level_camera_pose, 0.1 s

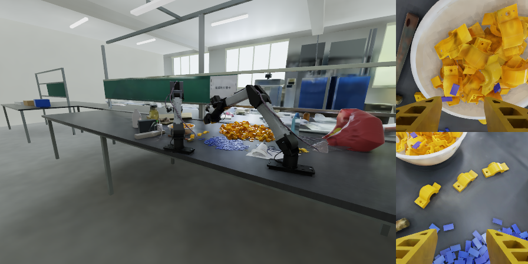R 84 237 1264, -37 63 68, 87 -1 48, 46. L -167 220 1426, 5 100 2, 9 -3 100, 39. Camera 373, 0 24 97, 100 0 0
R521559566463563568587499548046 L458555607505600502509497600039

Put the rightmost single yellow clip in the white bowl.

R521559566463563568587499549046 L458549605504600508509492599040
